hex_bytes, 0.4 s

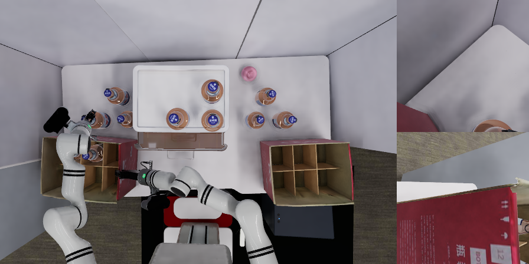R -320 1145 -179, -76 64 0, -64 -76 4, 22. L -466 1188 17, -28 93 22, 63 1 77, 28. Camera 1400, -3 100 -2, 100 3 0

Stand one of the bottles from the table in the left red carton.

800800800800800800FFF801800807800800800FFF
